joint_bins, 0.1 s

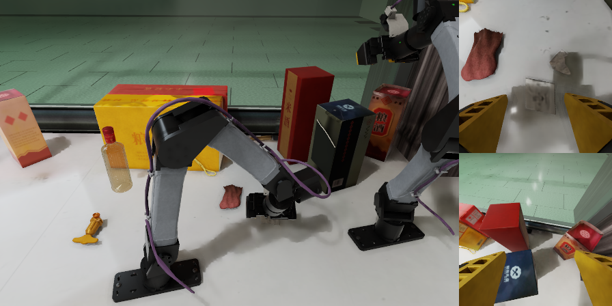R joints -19 68 102 -69 -15 -10, 282 -361 411, 83 -1 -55, -1 -100 0, 93. L joints -83 102 56 -31 -35 -66, 133 -11 34, 60 -11 -79, -22 -97 -3, 81. Camera -433 238 619, 82 -19 -54, -22 -97 0

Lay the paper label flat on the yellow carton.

128 128 128 128 128 128 255 129 131 126 133 129 129 219
